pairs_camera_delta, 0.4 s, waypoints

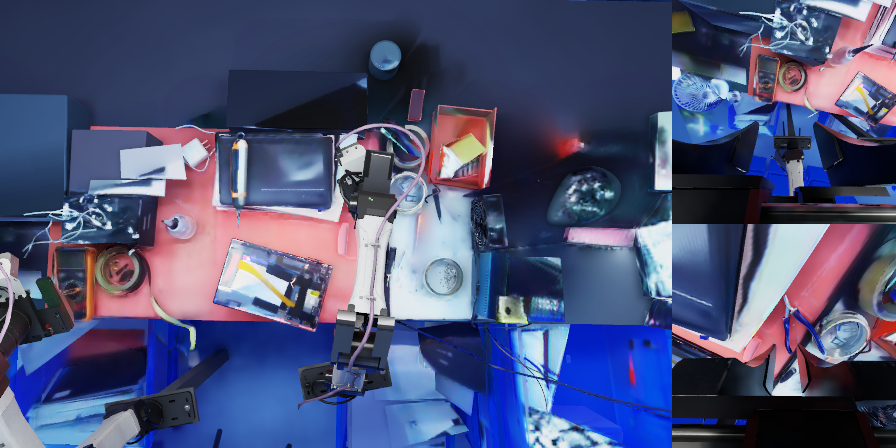R 66 -46 1214, -13 -20 97, 91 -42 3, 32. L -524 153 958, -9 -40 91, 98 -20 1, 87. Camera 1273, 0 -7 -100

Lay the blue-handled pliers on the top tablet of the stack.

R: position x=+3 y=+7 z=+56 rotation rx=-0.9 ry=-0.1 rz=-0.2 grip=-1 | L: position x=+0 y=+0 z=+0
